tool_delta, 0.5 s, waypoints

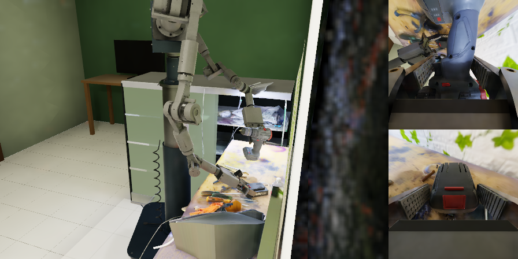R 264 735 1201, 82 55 17, 22 -3 -98, 79. L 315 570 1373, 6 64 -77, 98 11 17, 63. Base. Camera 757, 0 34 94, 100 0 0

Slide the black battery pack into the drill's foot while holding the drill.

R500500505500500500501 L500500500500500500459 B500500500
